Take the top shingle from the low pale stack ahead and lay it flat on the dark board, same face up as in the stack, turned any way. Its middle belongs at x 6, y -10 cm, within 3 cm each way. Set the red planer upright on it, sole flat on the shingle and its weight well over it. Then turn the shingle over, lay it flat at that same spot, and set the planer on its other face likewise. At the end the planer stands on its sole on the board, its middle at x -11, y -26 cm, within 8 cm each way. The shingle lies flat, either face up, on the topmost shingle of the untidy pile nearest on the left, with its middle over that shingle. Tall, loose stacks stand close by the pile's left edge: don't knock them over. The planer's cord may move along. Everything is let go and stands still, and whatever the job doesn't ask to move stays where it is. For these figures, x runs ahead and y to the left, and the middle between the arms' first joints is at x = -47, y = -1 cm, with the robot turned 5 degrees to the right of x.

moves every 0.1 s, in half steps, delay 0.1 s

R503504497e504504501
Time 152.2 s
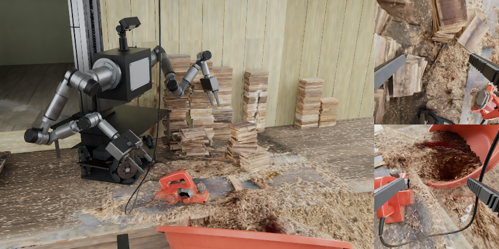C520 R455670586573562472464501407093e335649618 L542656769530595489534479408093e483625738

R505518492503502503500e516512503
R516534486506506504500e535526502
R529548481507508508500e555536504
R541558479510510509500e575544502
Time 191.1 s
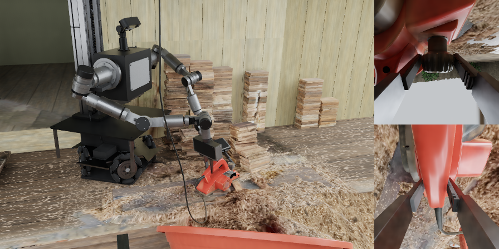C520 R526707645512599512567500425030e449632623 L559713672557545431577499563045e498609741

R500502500500500500531 L498500501500500500514
R497498499500500500530 L498500501501498502508
R497494499500500500521 L501496502
R500494500500500500508 L501492504
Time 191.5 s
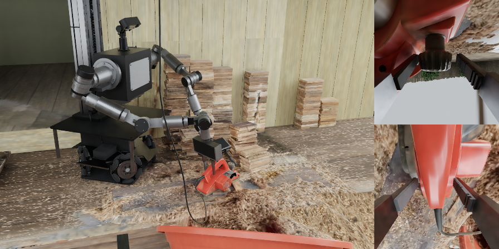C520 R527706645513598511566500425060e448633623 L560712673558545432577498564054e498609741

R500490500 L501490504
R500488500 L500488500
R501494502 L500492500
hold
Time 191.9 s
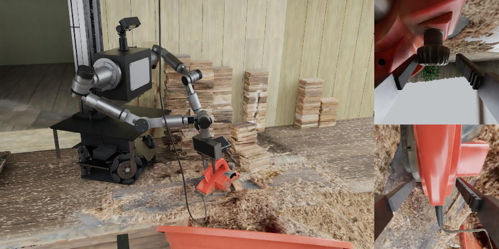C520 R526705645512599512566500425060e448633623 L560710673558545432577498564054e499607741

hold
hold
R500508500 L500506500
R500514500500498500500 L500510500498500501500
R500516500 L500512500
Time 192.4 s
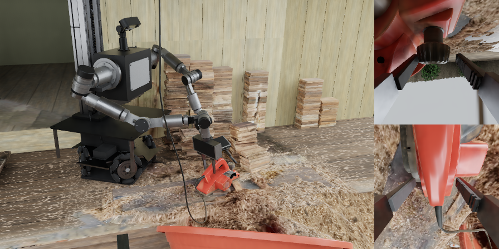C520 R526706645513599511566500425060e448633623 L560710672558544432577499564054e499607741

R498516501 L499514503
R498510501 L498510501
R500504500500498500480 L498508501499500503486
R500502500500498500480 L497506499499500503486
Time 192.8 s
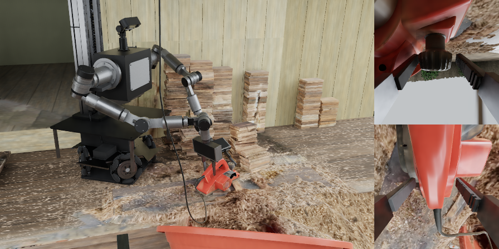C520 R526708644513599511567500426052e448633623 L560712672557545431577500564048e499610742

R500500500500500500460 L497504499500500500460
R500500500500500500460 L500504500502500499460
R500500500500500500467 L501502502502500499460
R500500500499500498472 L499502503500498500460
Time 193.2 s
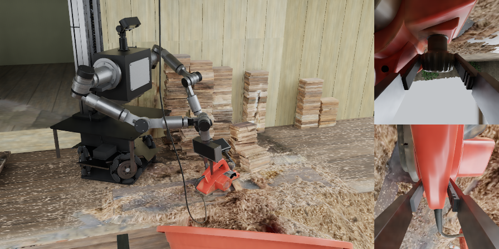C520 R526708644512599512567501426029e448633623 L559713672557544431577500564044e499610742

R500500500500500500472
R500500500500500500472
R503494501 L502496499
R505492502 L503492497
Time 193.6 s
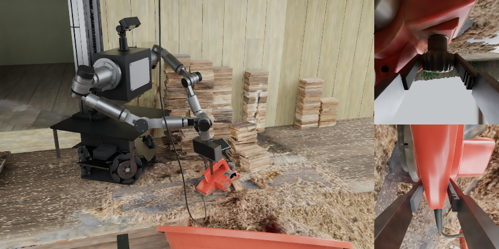C520 R526708645512599512567500426029e448633623 L559712672557544431577500564044e498610742

R506484504 L501486497
R505480502 L502482499
R504478501 L503478497
R504476501e500498511 L503474497
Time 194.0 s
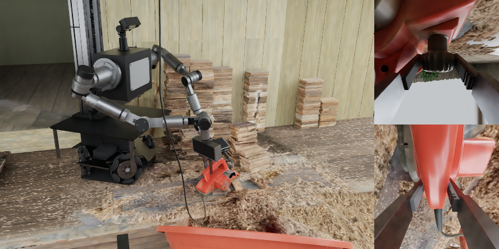C520 R525706645511599511567501426029e448632624 L559711672557546432576501565044e499607741

R503484501e498500511 L502484499
R503494501 L502494499
hold
R503496501 L502496499
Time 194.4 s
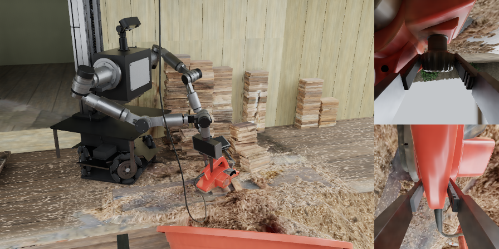C520 R525704645511599511567501426029e448632624 L559709672557546432576501565044e499605740

L501496497
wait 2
R497498499500504500490 L497496497502504499490
R491498499 L492496496
R482500498499506503490 L487498492502506499490
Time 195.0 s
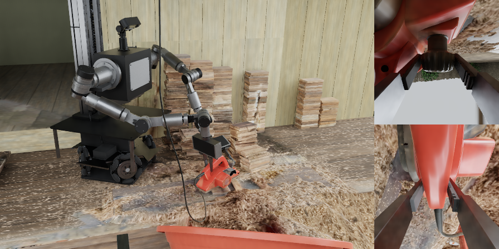C520 R525704645511599511566500425029e448633625 L558709672556546431577500564044e499605740

R475500496499508503490 L480500486500508500490
R477500496499506503490 L483500489500506500490
R475502496499506503490 L483500487500508500490
R473500497497508503490 L480500486500508500490
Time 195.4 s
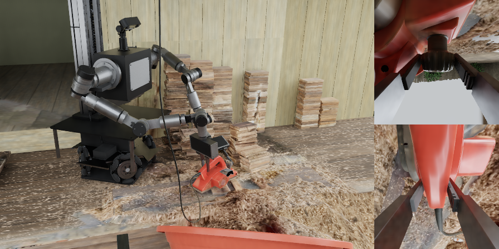C520 R520703644510599509562501422029e445637624 L555709670553547429580501560044e498604739

R471500498497508503490 L479500484501508497490
R473502497497506503490 L480500486501508497490
R473502495499506503490 L480500486500508500490
R473500495499508503490 L477498485500508500490
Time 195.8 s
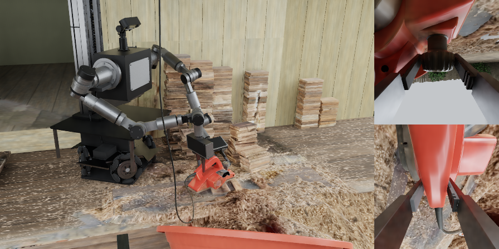C520 R514703643508599507557501418029e441640625 L551709667549547426584500555044e497604738

R471500496497508503490e483516512 L477498485500508500490
R473502495497508503490e483514512 L480498486500508500490
R473502495497508503490 L480500486500508500490
R473500495497508503490 L479500484500508500490
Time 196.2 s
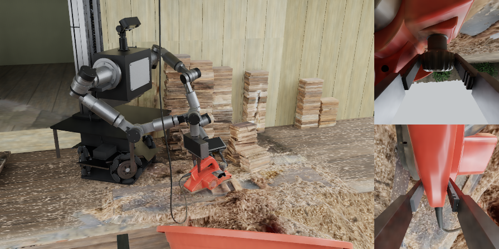C520 R508703642506600504552500415029e438644626 L546709664544547423587499549044e496604738

R473500495499506503490 L477498485498508501490
R473500497499506503490 L480498486498508501490
R473502497498506505490 L479500484500508500490
R473502495498508505490 L477500483500508500490
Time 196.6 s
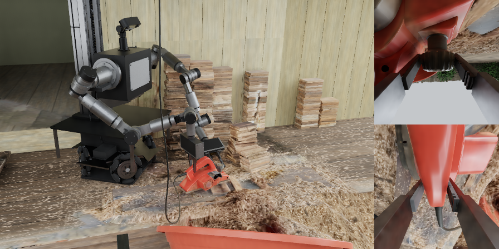C520 R502703642504600503548501412029e435647626 L541709661539547421590499544044e495604737

R471500496499508503490 L477498483500508500490
R473500497499506503490 L480498486500506500490
R473502497498508505490 L480498486498506501490
R473500495498508505490 L477500485498508501490
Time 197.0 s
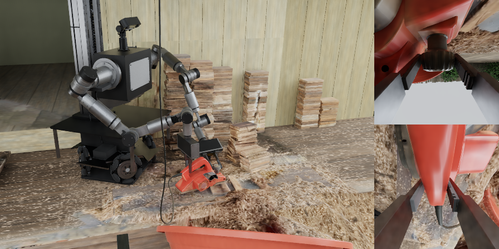C520 R498703641502600502544501410029e432648626 L538709658536547419592499540044e494604736

R470500494499508503490 L475500484500508500490
R473502497499508503490 L477498485500508500490
R473502497498508505490 L479498484500508500490
R473500495498508505490 L477498483498508501490
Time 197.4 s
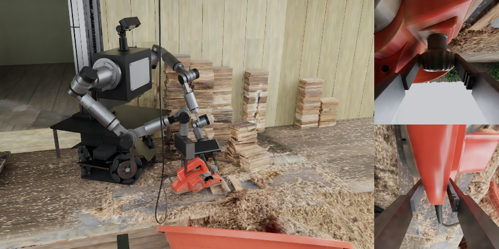C520 R492703640500600501538501408029e429650627 L533709655531547417594499534044e493604735

R471500496499508503490 L475498484498508501490
R473500497499508503490 L478500487500506500490
R475500496499508504490 L479498484500506500490
R473502497499508504490 L477498483499508503490
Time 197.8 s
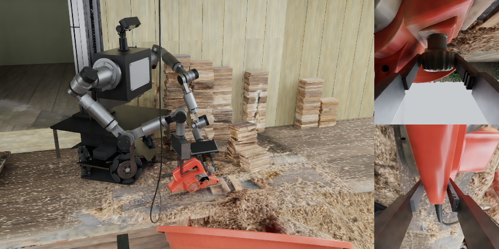C520 R487703639497600500533501406029e427652627 L528709652527547416596499529044e492605735

R471502496497510503490 L475500484499508503490
R473502497497508503490 L477500485500508500490
R473500497499508504490 L477498483500506500490
R473500495499508504490 L477498483498506501490
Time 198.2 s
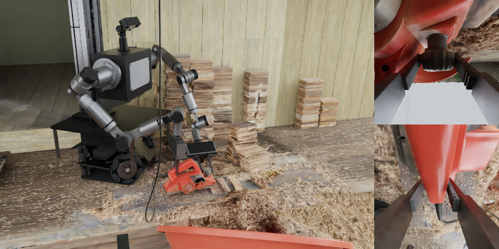C520 R481703639495600499528500404029e424654628 L524709649522547415597499524044e491605734

R473500495499508504490 L474498482499508503490e503504503
R474500499499508504490 L477498485499508503490
R475500496499508503490 L477498485498506501490
R473502495499508504490 L477498483498506501490
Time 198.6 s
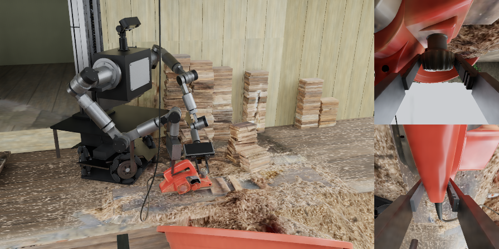C520 R476703638493600498523500403029e422655628 L519709646517547413598499518044e491606734

R471502496498508505490 L474498482501508502490
R476500498499508503490 L477498485501508502490
R476500498499508504490 L477498485498508501490
R473500497499508504490 L475498484498506501490
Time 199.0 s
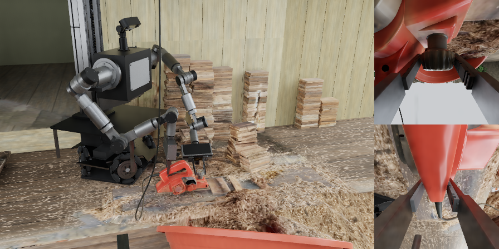C520 R470703637489599498517500401029e419657628 L514709643511547412599499512044e490606733

R477500496499508503490 L477498485499506503490
R482510498499506503490 L485506488
R487516498 L488514491499502503490
R491520499 L492518496e507524514
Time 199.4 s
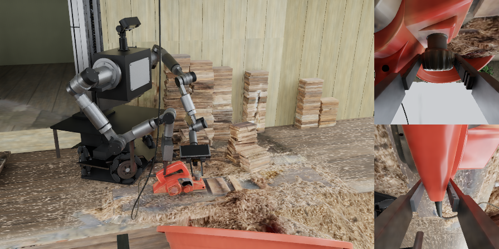C520 R467704637488599498513500401029e417658628 L511711641508547412600498508044e489609734

R496522499 L497522499e508526516
R498522501 L500520500
R498518501 L497516499
R496514499 L496512499
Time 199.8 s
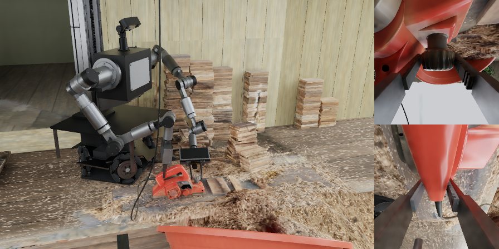C520 R466709637488599498513500401029e414659628 L510715641508547412600498508044e490614736

R495512498 L496508499
R495508498501500502508 L498508501499498503508
R496504499 L499506503
R498502501500500500531 L499502503501498504514
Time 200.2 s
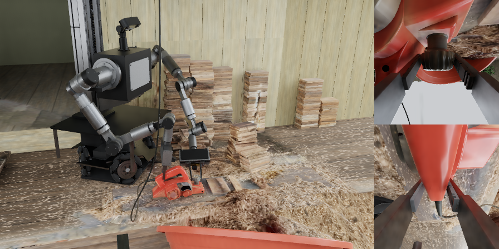C520 R467709636488599499512500401030e414659628 L510715640508545411600498508045e489615737

R497500499500500500530 L499500503501500502508
R496496499500500500521 L502490506
R496494499501498502508 L502480510
R497496499 L501486508
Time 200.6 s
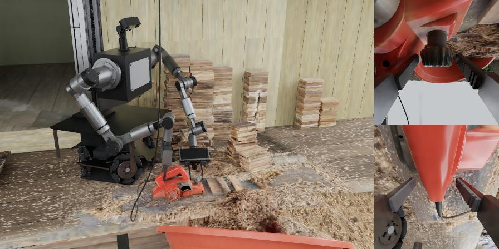C520 R466709636488599499512500401060e414659628 L510713642508545411600499508054e490613736

R497498499 L503484508
R498496501 L504482511
L505478509
R500498500 L503482509
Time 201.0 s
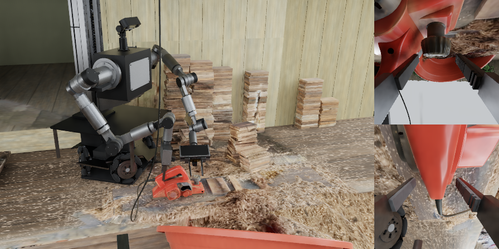C520 R466709636488599499512500401060e414659628 L511709644508545411600499508054e492607735

L503486508e516478503
R498498501 L508490505501498502539e517484507
L514492503501498502539
R500498500 L510494505501500502529
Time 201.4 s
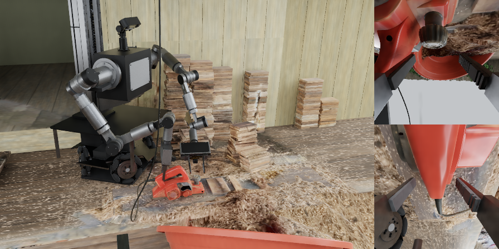C520 R466708636488599499512500401060e414659628 L512706644508545411600499508083e493604735

L510494505501500502515
L510496503
R498498501 L508496504
L506496504
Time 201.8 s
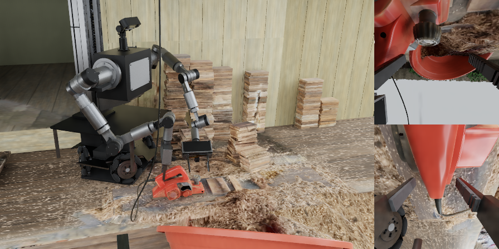C520 R466708636488599499512500401060e414659628 L514704645508545411600499508092e494603735

L508498504
L507498502
L505498502
L503500503
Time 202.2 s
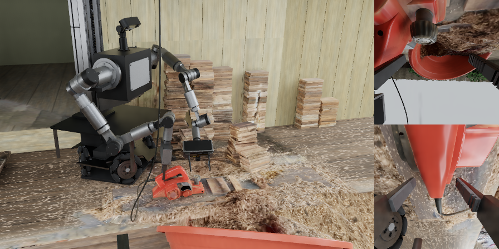C520 R466708636487599499512500401060e414659628 L515704645508545411600499508092e495602735

L503500503
L505500502
L505500502
R500498500 L503500503
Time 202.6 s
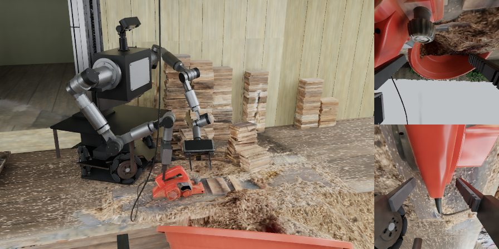C520 R466708636487599499512500401060e414659628 L516703645508545411600499508092e495602736

L503498501
L503498501e511496507
L503500503e512496509
L506500504
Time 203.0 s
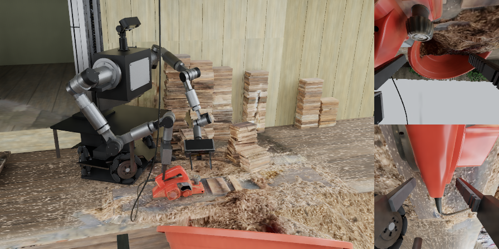C520 R466708636487599499512500401060e414659628 L517703645508545411600499508092e496601736

L505500502
L503500503
L503500503
L503502501
